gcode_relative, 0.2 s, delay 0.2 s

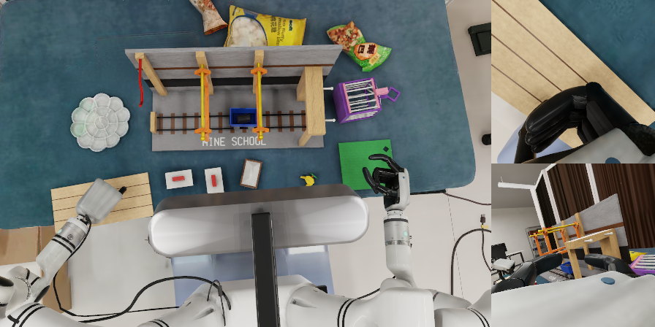R 310 -314 162, 66 70 26, 75 -61 -26, 28, tips 1 100 119, -13 126 147, -18 70 92, -34 75 80, -51 77 69. L 290 372 16, 0 0 -100, 72 -69 0, 63, tips 1 87 130, 16 142 147, 20 69 88, 37 74 78, 53 78 69. Camera 193 3 1127, 15 -1 -99, -10 -100 0

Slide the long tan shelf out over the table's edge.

T1 G91 G1 X0.0 Y0.0 Z0.0 A0.0 B0.0 C0.0 S33.7
T2 G91 G1 X-6.6 Y-0.2 Z0.2 A0.0 B0.0 C0.0 S70.0
